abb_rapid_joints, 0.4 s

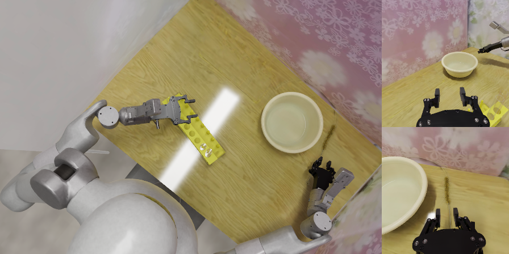R joints -1 9 26 -98 -14 36 45, 499 -368 95, 82 16 -55, 20 -98 1, 26. L joints 36 28 -7 -135 -21 17 -30, 343 114 237, 71 -67 -21, -68 -73 0, 41. Camera 216 13 1214, 8 7 -99, 62 -79 0
T_ROB_R: MoveAbsJ [-1.1,9.3,25.7,-97.6,-14.2,36.5,45.2], vmax, fine, tool0;
T_ROB_R: g_MoveTo 26.0;
T_ROB_L: MoveAbsJ [36.1,28.2,-6.7,-134.8,-20.9,17.2,-29.8], vmax, fine, tool0;
T_ROB_L: g_MoveTo 41.0;

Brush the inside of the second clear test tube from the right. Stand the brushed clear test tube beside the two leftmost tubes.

T_ROB_R: MoveAbsJ [-0.6,10.1,24.8,-92.5,-11.2,32.4,42.3], vmax, fine, tool0;
T_ROB_R: g_MoveTo 25.5;
T_ROB_L: MoveAbsJ [40.3,31.2,-4.3,-134.1,-19.9,10.0,-36.3], vmax, fine, tool0;
T_ROB_L: g_MoveTo 39.8;
